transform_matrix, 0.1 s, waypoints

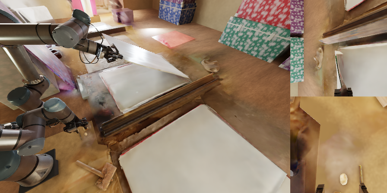R 249 -88 111, 0 0 -100, -100 -8 0, 50. L 695 113 460, 85 -4 -52, -52 2 -85, 10. Camera 492 -586 845, 33 56 -76, 87 -50 1
right matrix: 0.079 -0.997 -0.003 0.249 -0.997 -0.079 0.001 -0.088 -0.001 0.003 -1.000 0.111; gripper: 0.050
left matrix: -0.048 -0.522 0.852 0.695 -0.999 0.025 -0.041 0.113 0.000 -0.853 -0.522 0.460; gripper: 0.010

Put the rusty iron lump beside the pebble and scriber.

right matrix: 0.069 -0.998 -0.003 0.250 -0.998 -0.069 0.001 -0.100 -0.001 0.003 -1.000 0.117; gripper: 0.049
left matrix: -0.050 -0.525 0.850 0.688 -0.999 0.025 -0.044 0.111 0.002 -0.851 -0.525 0.448; gripper: 0.000
